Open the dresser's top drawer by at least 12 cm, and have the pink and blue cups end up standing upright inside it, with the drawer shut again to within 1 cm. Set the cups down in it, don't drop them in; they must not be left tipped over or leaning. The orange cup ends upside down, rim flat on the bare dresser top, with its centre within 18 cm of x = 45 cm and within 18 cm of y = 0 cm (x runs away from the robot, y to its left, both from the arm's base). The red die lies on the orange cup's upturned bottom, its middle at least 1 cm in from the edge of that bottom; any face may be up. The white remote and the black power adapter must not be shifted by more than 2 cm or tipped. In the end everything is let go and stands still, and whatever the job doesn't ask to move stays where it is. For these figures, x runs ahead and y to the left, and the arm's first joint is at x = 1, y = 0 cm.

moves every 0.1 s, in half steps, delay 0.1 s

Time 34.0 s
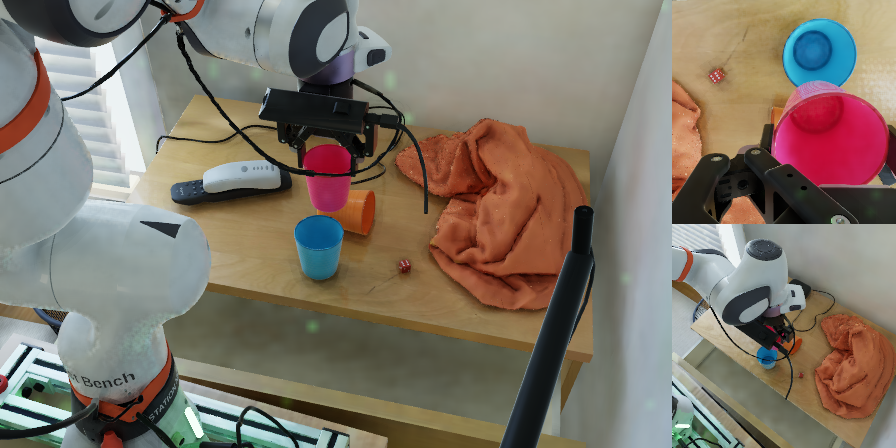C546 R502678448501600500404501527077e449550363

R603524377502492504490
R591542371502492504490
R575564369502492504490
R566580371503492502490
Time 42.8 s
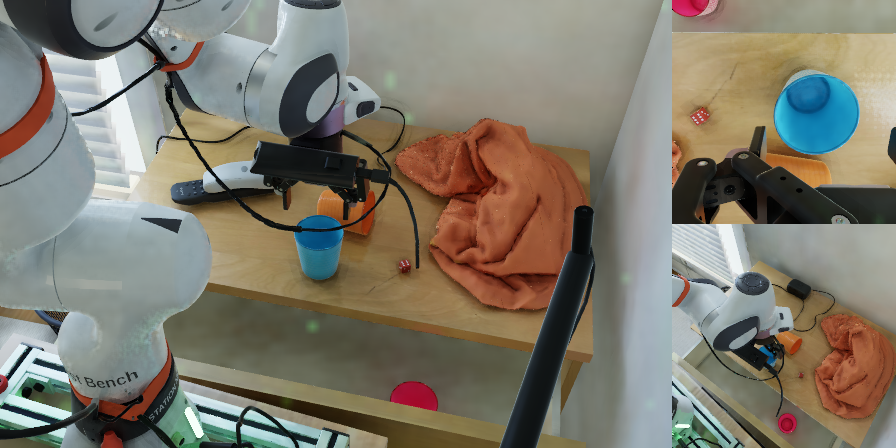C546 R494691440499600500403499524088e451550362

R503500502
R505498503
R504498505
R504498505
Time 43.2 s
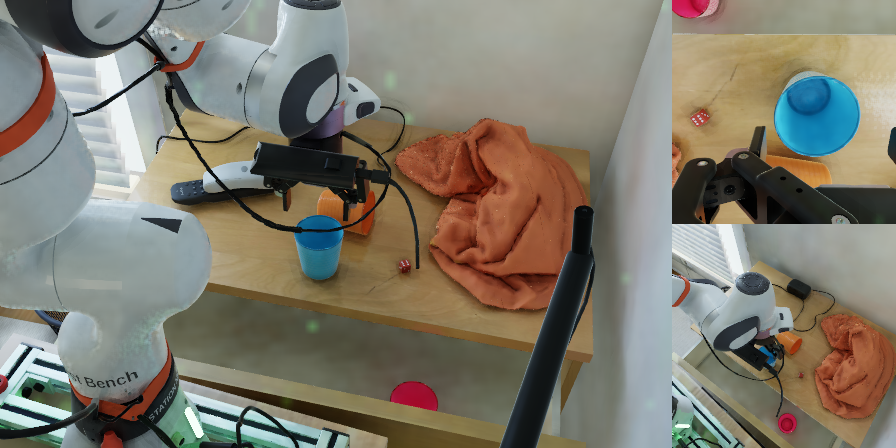C546 R495692440499600500403499524088e451550362

hold
hold
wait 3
R499528502
R500556503
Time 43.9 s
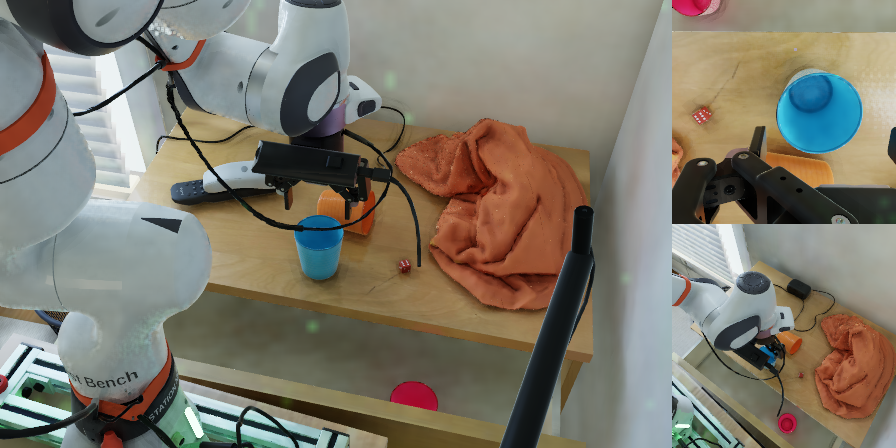C546 R495692440500600500403500524088e451550364

R503574507
R504584508
R503576502
R504566498
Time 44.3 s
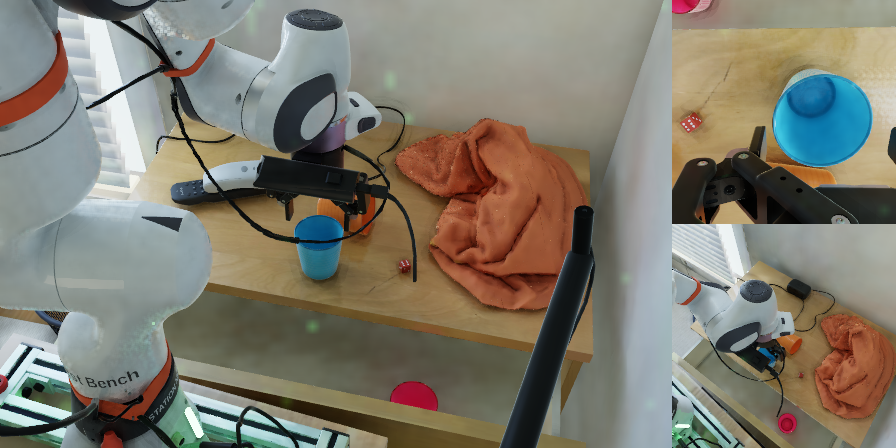C546 R495700441499600500403499525088e451551374

R507542497
R507522500
R506506502
R505498503
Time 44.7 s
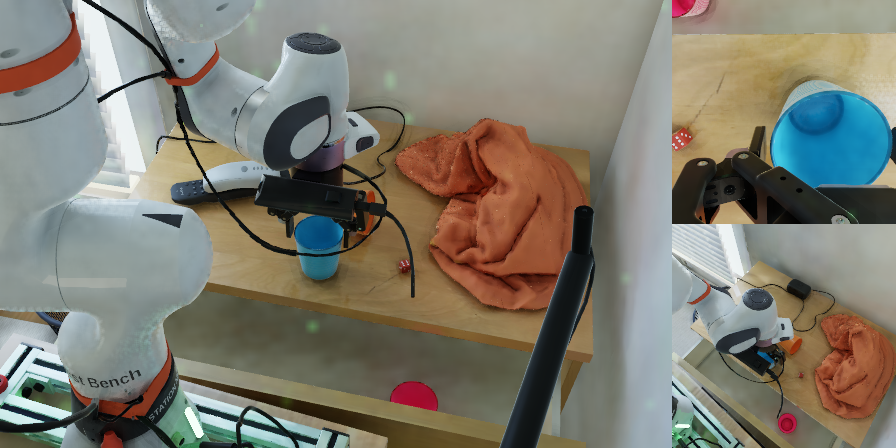C546 R495707440499600499403500525088e451552384

R502498504504498501471
R502500501502498501472
R500502500502498501474
R500502500500498500482
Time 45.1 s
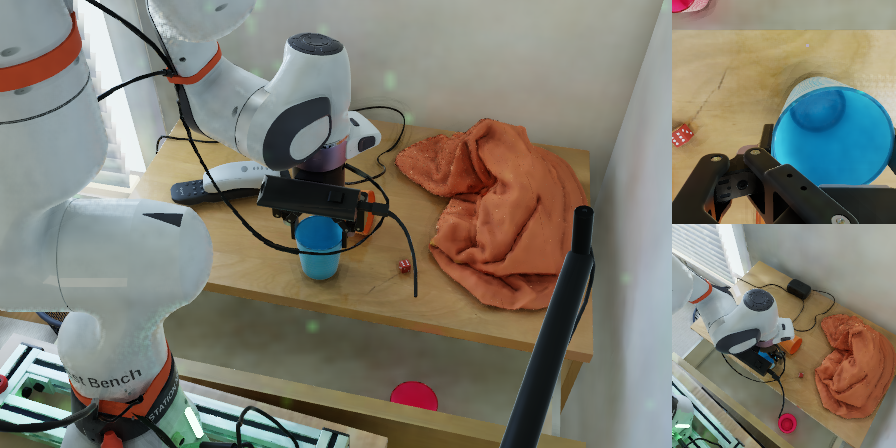C546 R495707441499600500403499524077e451552384

R500502500500500500483
R498502499500500500483
R498486499
R498470496
R498454496
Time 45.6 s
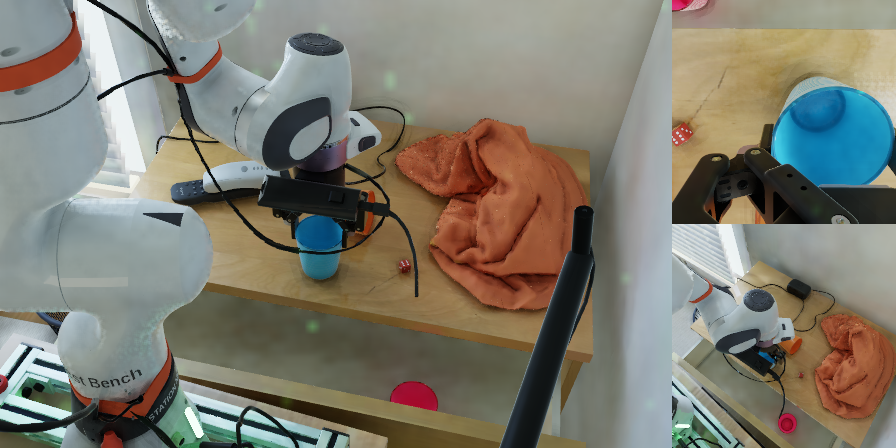C546 R496707441499600500403499523077e451552383

R493442495
R490448493
R492460490
R494474488
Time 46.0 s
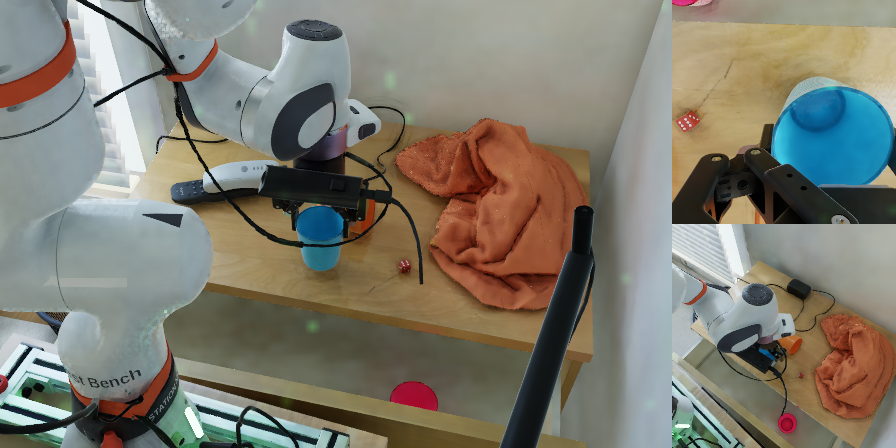C546 R496702442500600500402500521077e452551378

R492484487
R492490487
R492492484
R494490488
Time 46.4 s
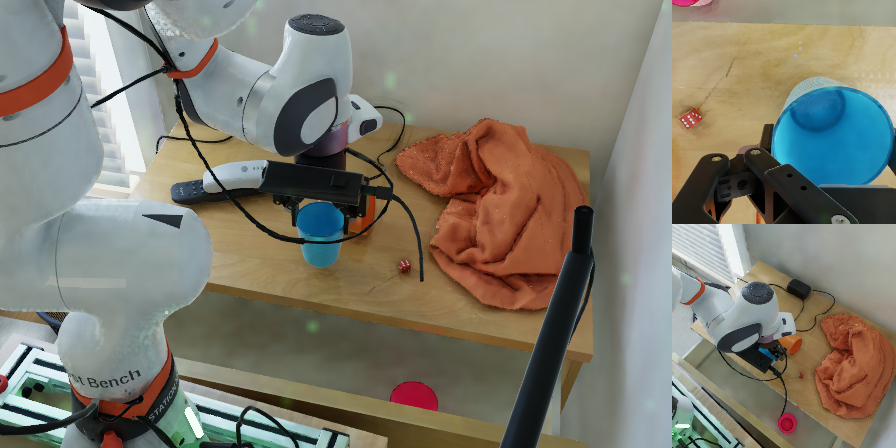C546 R496700441500600500402499522077e452551375

R493492493
R494494498
R494498501
hold
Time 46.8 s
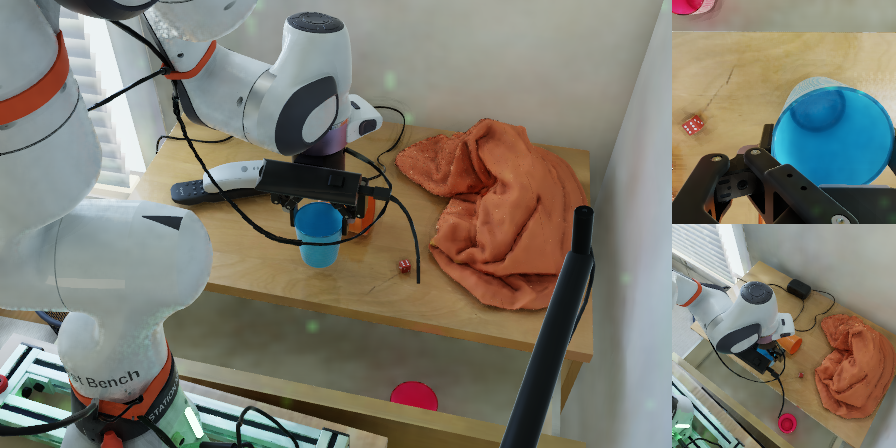C546 R495699440499600500403499524077e452551372

hold
hold
hold
R503502500
R503502500
R503502500
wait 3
R536508491
R569516482
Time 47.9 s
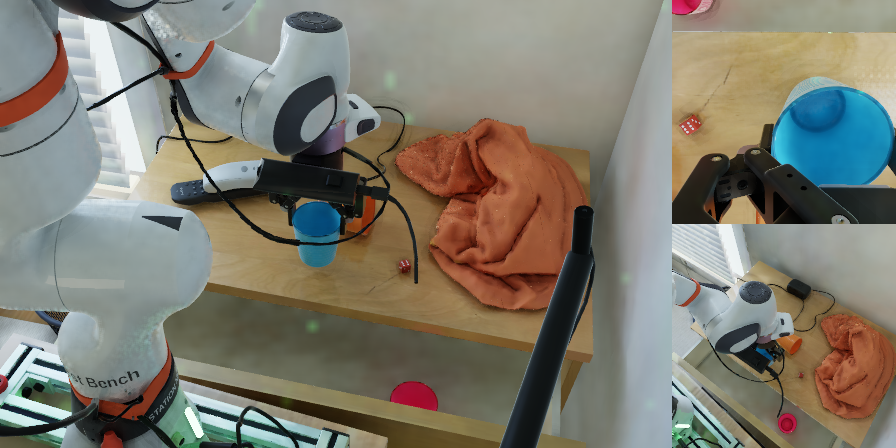C546 R495699440499600500403499524077e452551372

R611520463
R644524452
R654522430
R653518412
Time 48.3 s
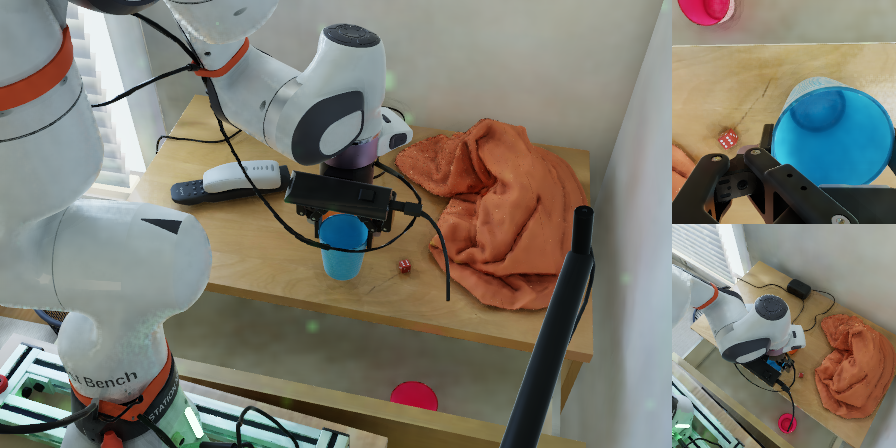C546 R507701434497600500403497526077e454551376

R638512394501496496490
R626508383501494496490
R615502375502494497490
R607500372502496497490
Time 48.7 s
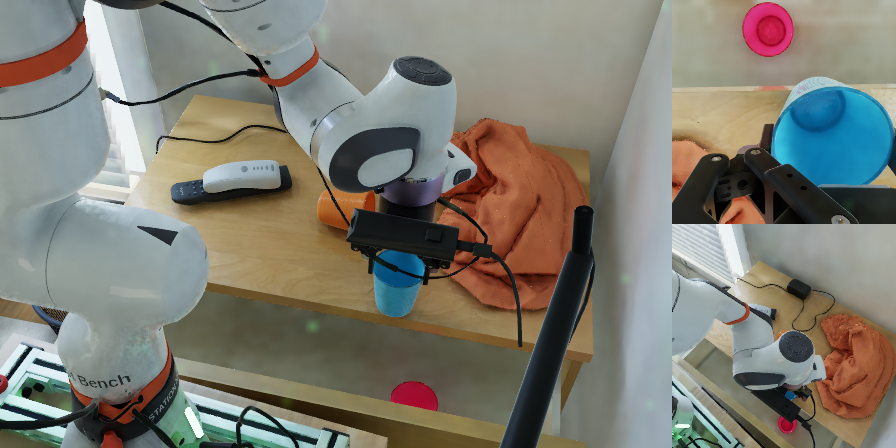C546 R526703416498600499403498526077e458553381

R604512383502496497490
R602526393502496497490
R598552423500494497490
R594576449498494496490
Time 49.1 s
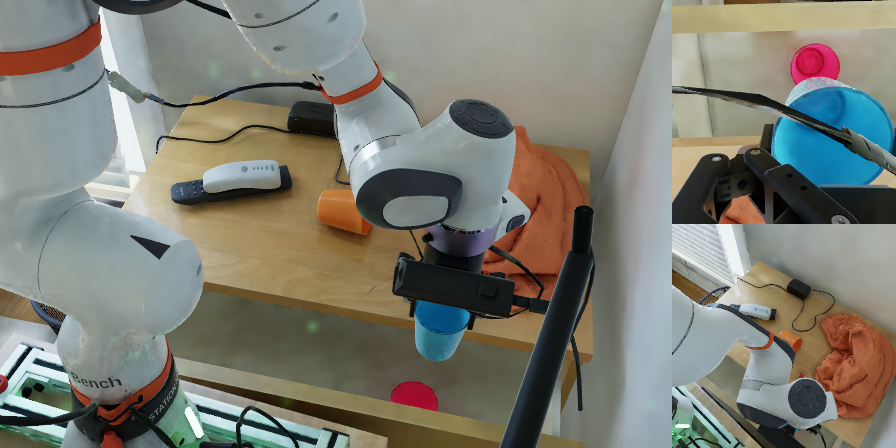C546 R539704398498600501404498527077e463555383

R591594471495492497490
R590604483495492497490
R586612485495494497490
R582616487496494495490
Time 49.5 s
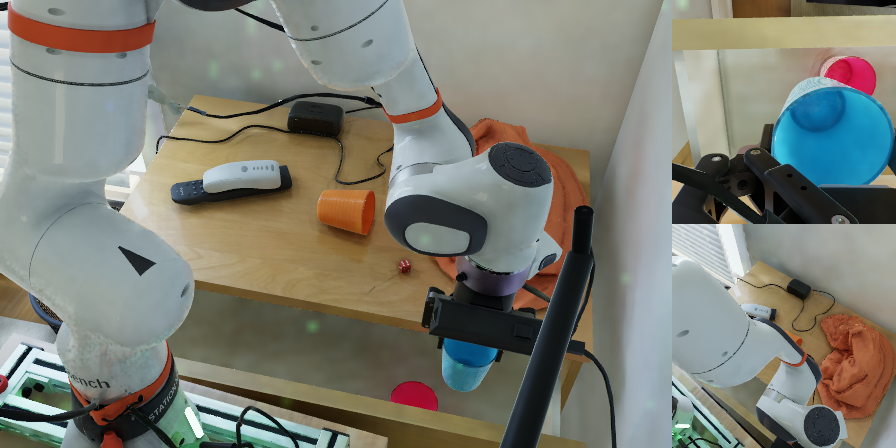C546 R549715393497600502403497526077e475563393

R566620490496496495490
R552624495497496493490
R538628498497496493490
R531628497499494494490
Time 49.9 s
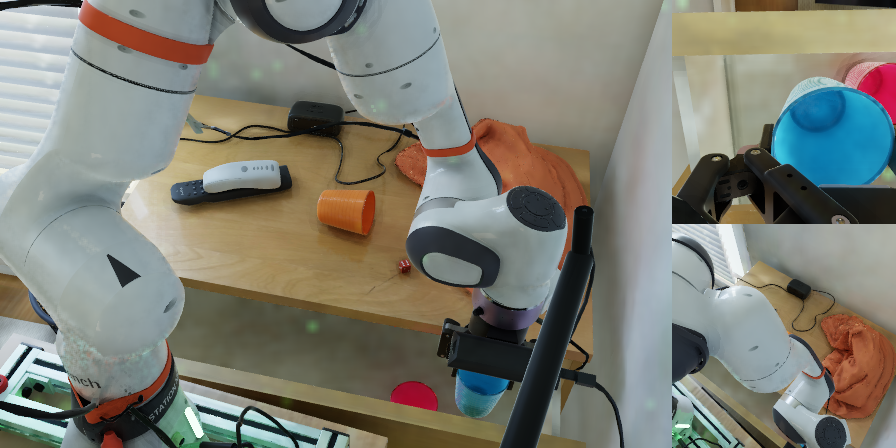C546 R555732392496600500403496526077e488576400

R528624495499496494490
R529616491500496493490
R530600489499496492490
R528586488499496492490
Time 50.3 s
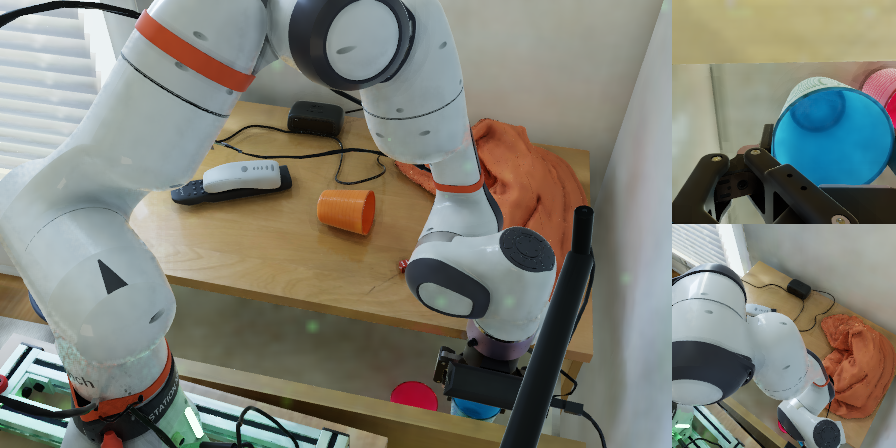C546 R555749393495600500403495525077e498588403

R525564488499496492490e540558492
R524548490499496492490e531544490
R523528492500496493490
R521514491500496493490
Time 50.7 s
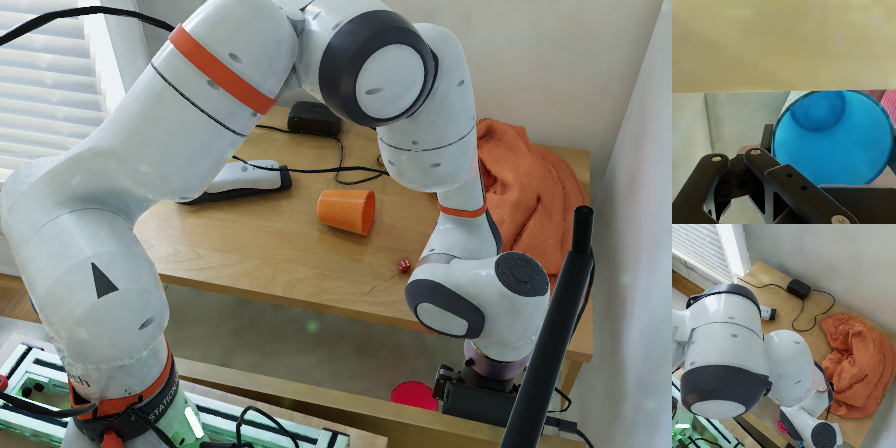C546 R556759392496600500403496525077e504596402

R521506491499496492490
R519502491497496493490
R514502490497494493514
R512500489497494493511
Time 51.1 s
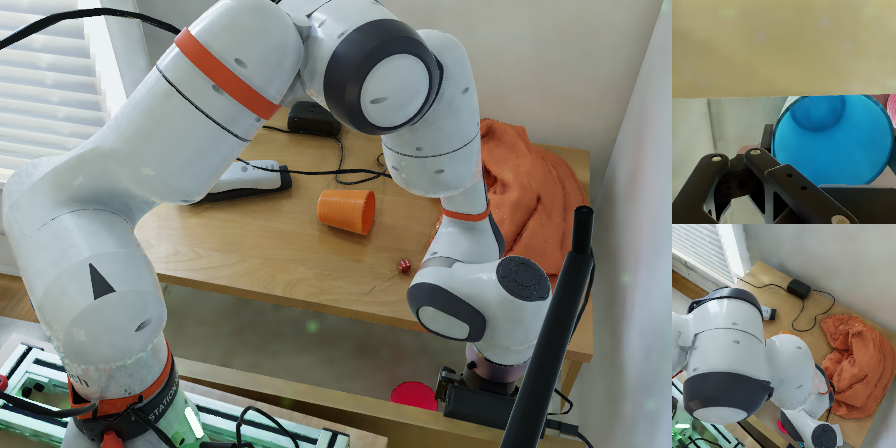C546 R557759392497600501403496526077e505597401

R510502490498496496511
R506502492500498497505
R505474493
R505444493
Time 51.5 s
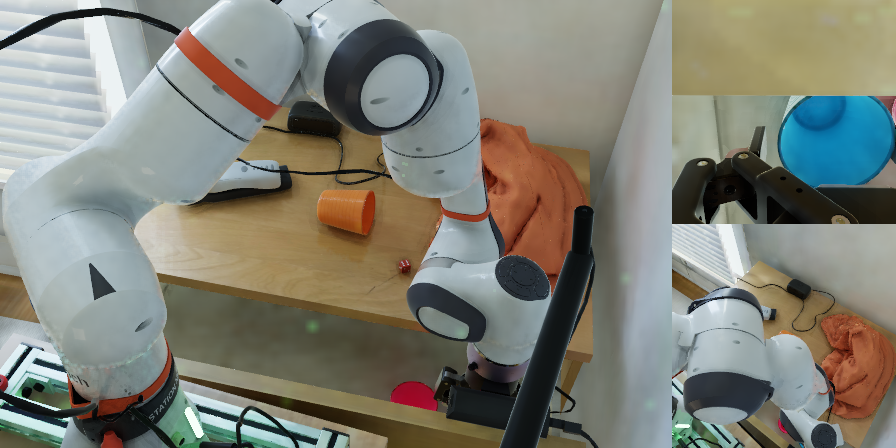C546 R558759392498600500403498524088e504597401

R503410495
R497380498
R484354501
R475340504
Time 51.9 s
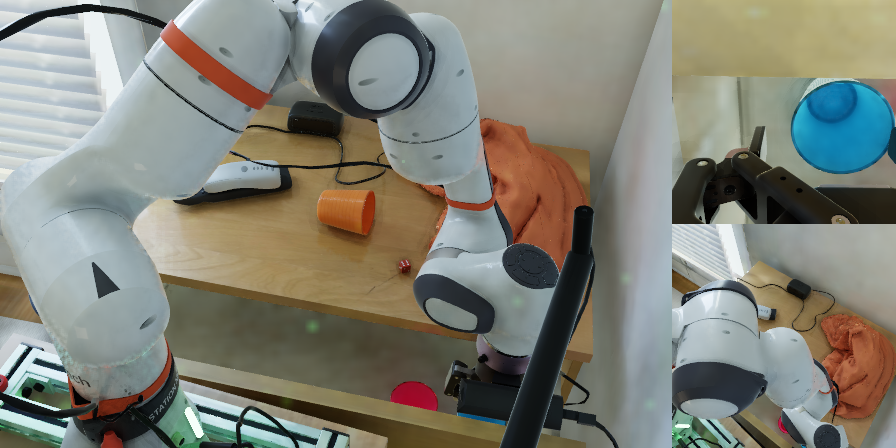C546 R562751391501600500403501523088e501591401

R468344504501504506500
R461356504501506506500
R459400503501506506500
R457440502501506506500
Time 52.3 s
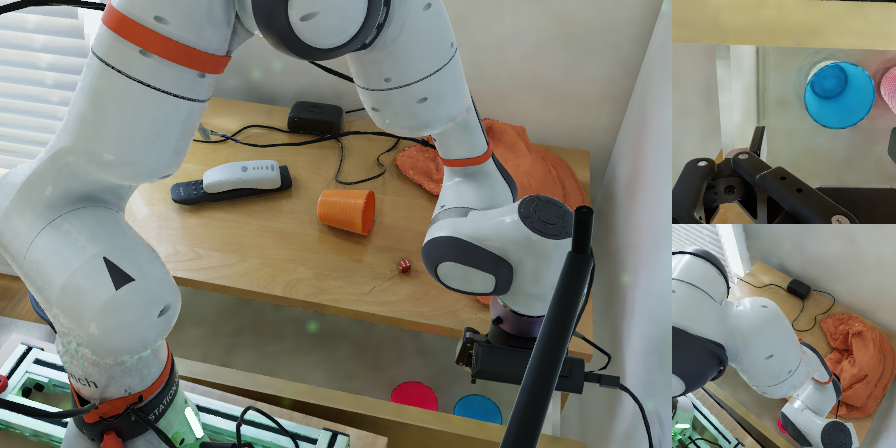C546 R563731391502600500402502521088e491578401

R461470500500506507500
R466486496500504507500
R473490496498504506500
R477488498498504506500
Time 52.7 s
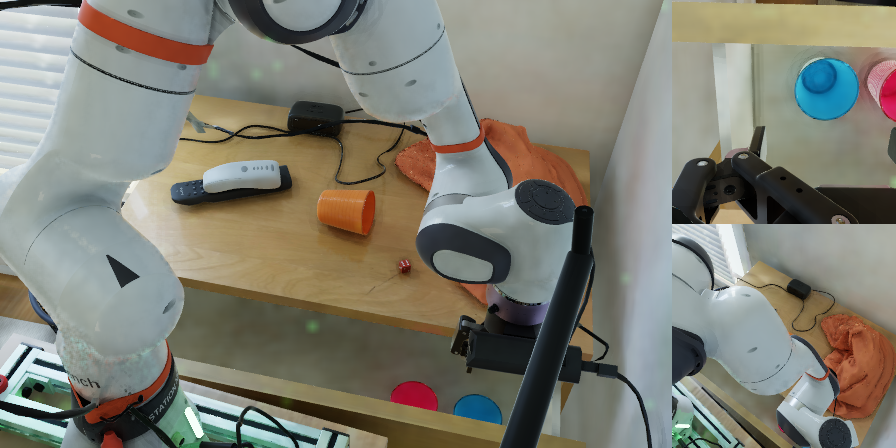C546 R561727391501600500402501522088e487574399

R483486500
R488488504
R493490503
R497494500
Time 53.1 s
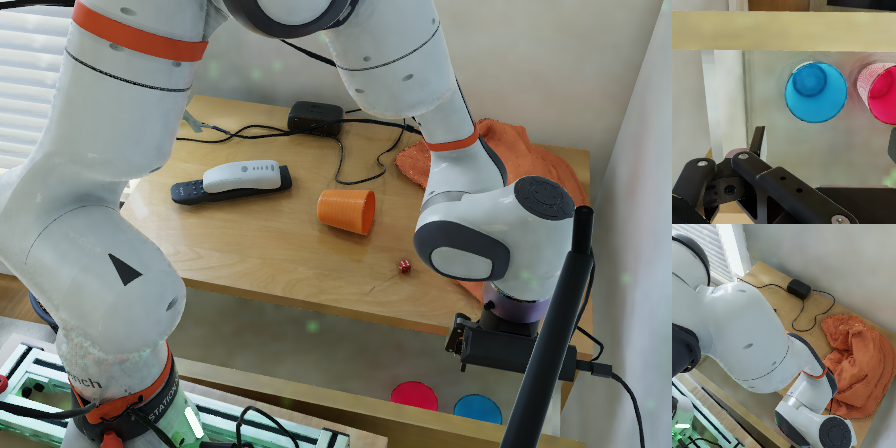C546 R558725391499600499403499523088e485573399

hold
hold
R503504500
R503504500
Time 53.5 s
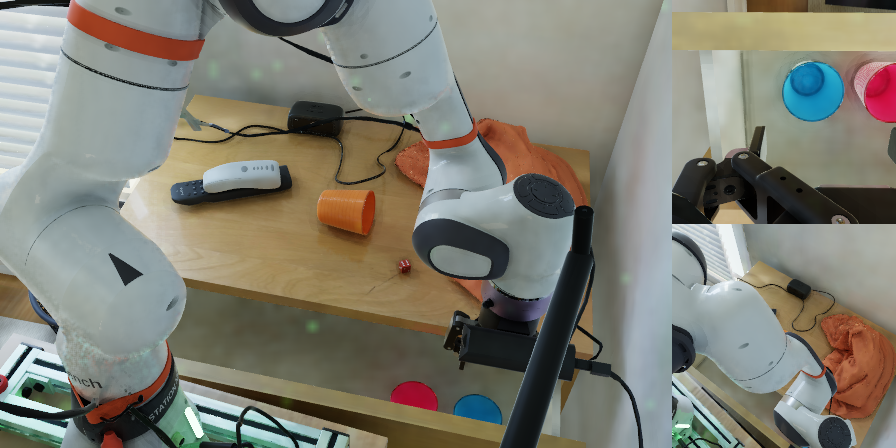C546 R558725391499600500403499524088e485572399

R503504500
R503504500
R503504500
R503504500
R503504500
R476502478501500498464
R449502457503500500464
R421498435504500498460
R403490422505498496460
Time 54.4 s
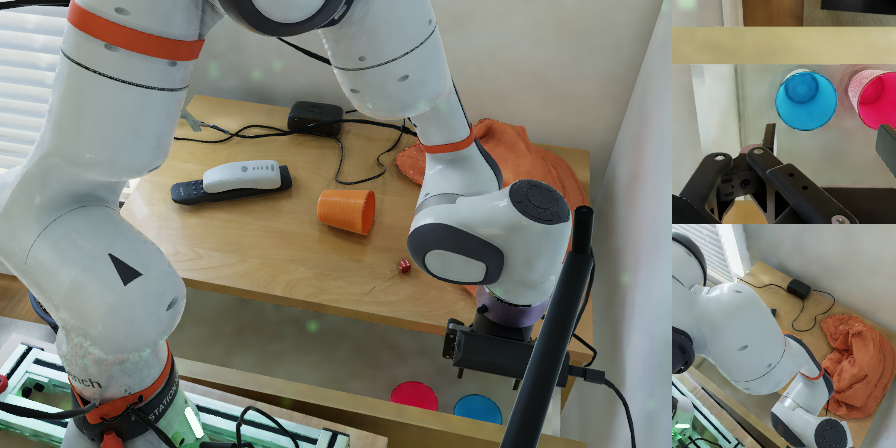C546 R554726388497600499403498524069e485571398

R412486409509498494460
R427484402512498494460
R451502409513498492460
R472520419511498491467
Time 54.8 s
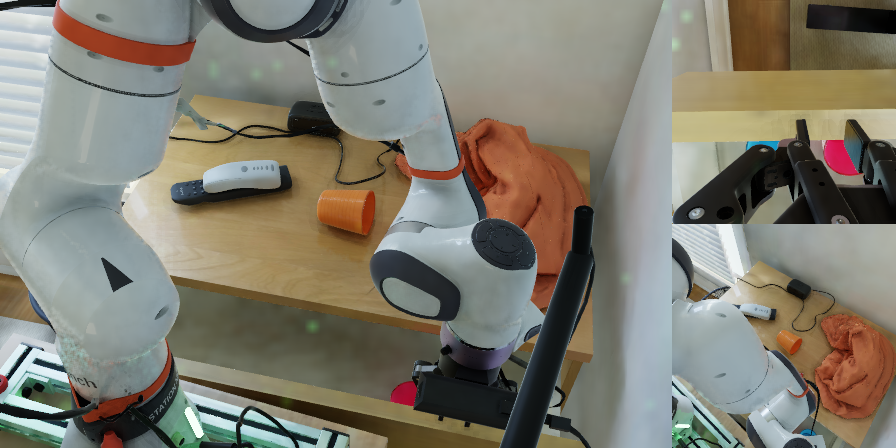C546 R542727374497600501403496525027e484568391

R487544449509496491477
R497564473503496492488
R505558503499496494500
R516550523498496496500
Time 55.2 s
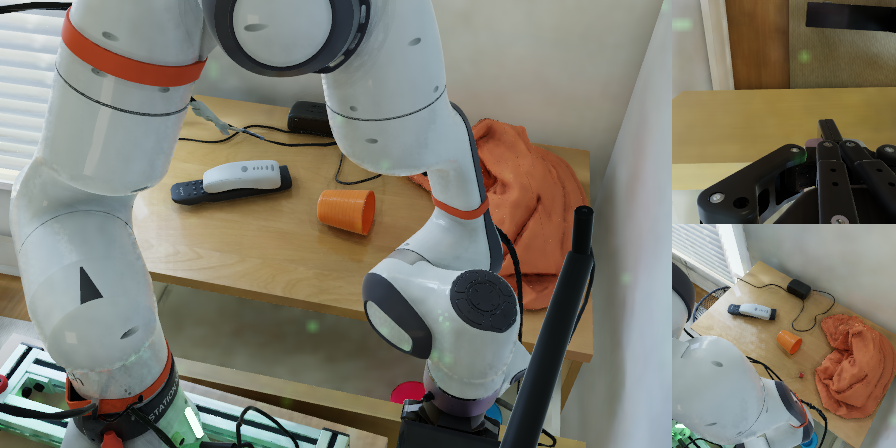C546 R538732366499600507403497525000e489568383

R524532539498496496500
R527518546499496494500
R531510556505498493500e513512506
R530508568507502493500
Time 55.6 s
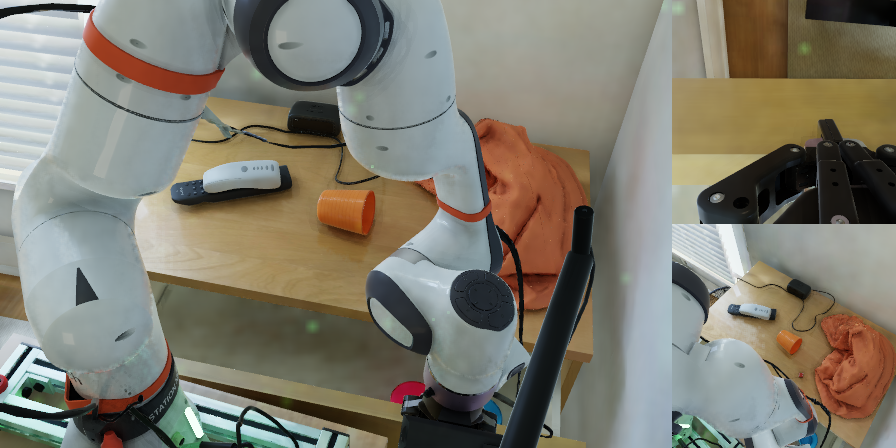C546 R539736372499600507403497523000e492572385

R536506589513502492500
R540508604517504493500
R543508613520502492500
R543508616521500491500
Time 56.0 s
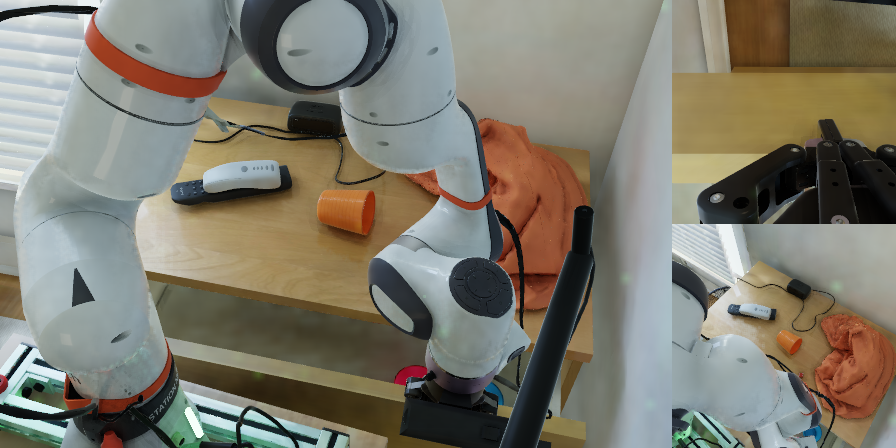C546 R541736381501599512403498524000e493572385

R541508609520500492500
R539506601520498492500
R537506587515498493500
R534506577513498495500
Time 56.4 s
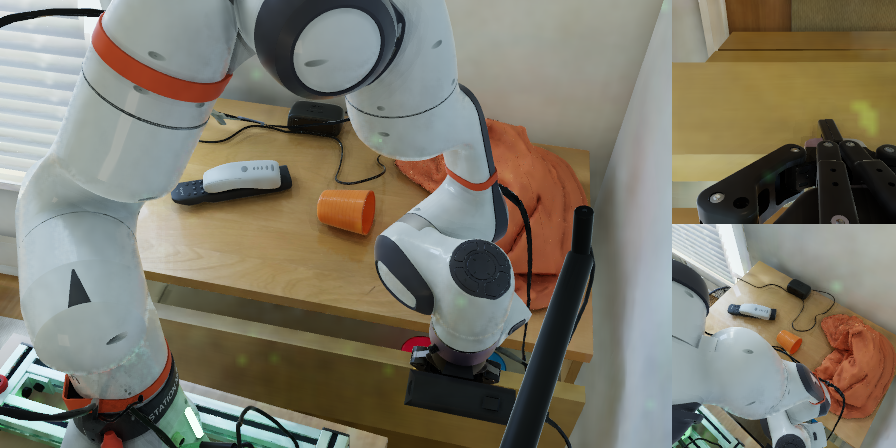C546 R545736395503598520403498524000e494574386

R530506562510500497500
R525506552507500497500
R522506545505502496500
R516508543
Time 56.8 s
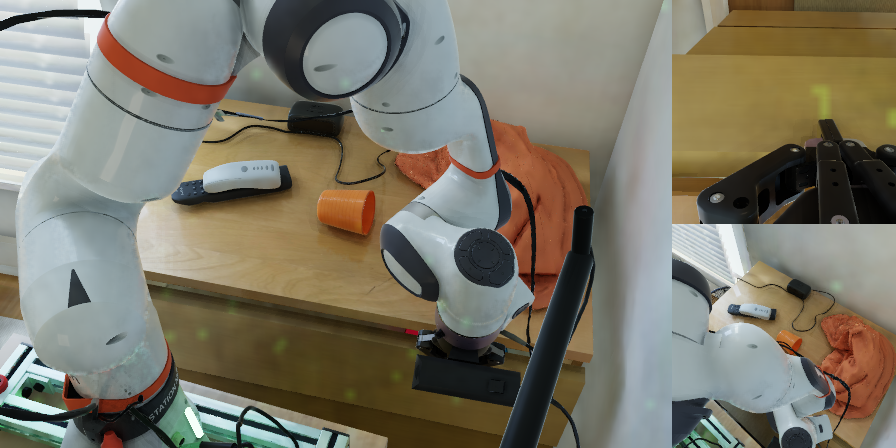C546 R547736402504597524402499522000e494574387

R514508536
R513508531
R512508525
R509508521
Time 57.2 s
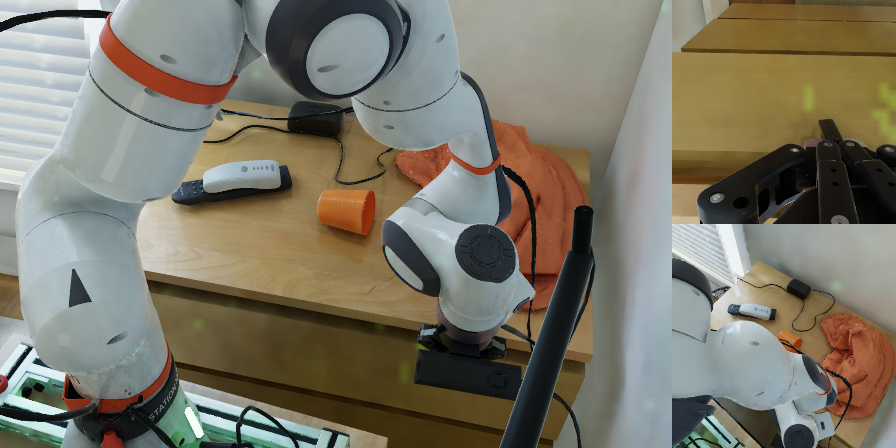C546 R548736405505597525402499522000e495575387

R509508519
R509508519
R508508516
R508506513
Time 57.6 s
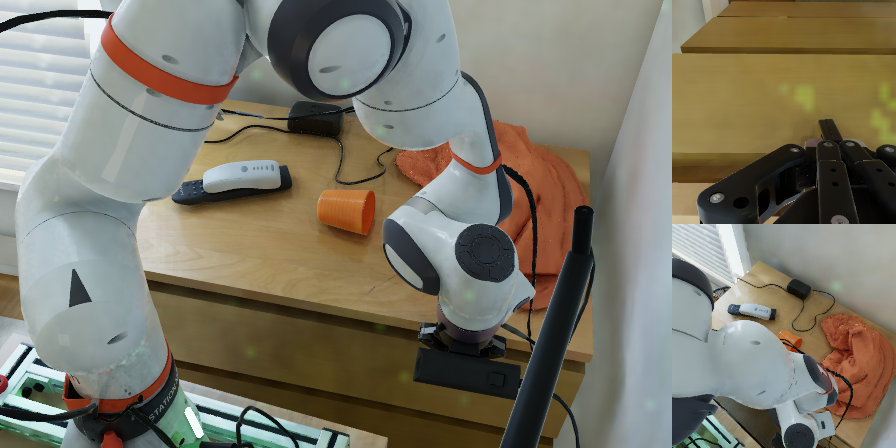C546 R548736406505597525403499523000e495575388

R505504506
R505500506
R503498507
R503498507
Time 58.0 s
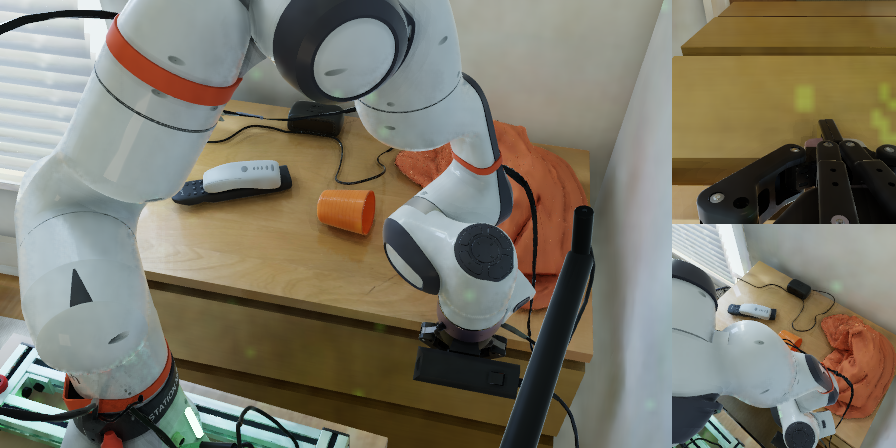C546 R549737407506597525403499524000e496576388

R503496507
R503496507
R503498507
R503498507
R503496507
R503496507
R495494482
R491492457
R484484432
R478476409499498502500
R474442411495498504500
R470408425489496505500
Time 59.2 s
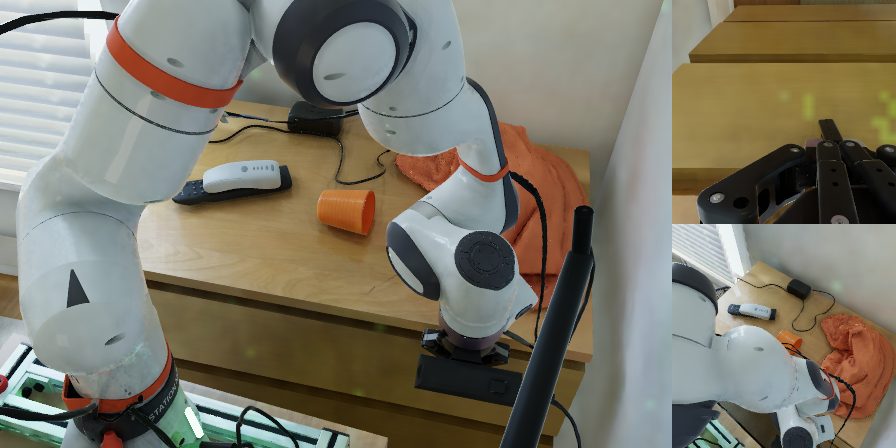C546 R550737402507597524403501525000e495575387

R455376471487484505514
R436356514485474507505
R407358562487456505513
R389368588487444505500
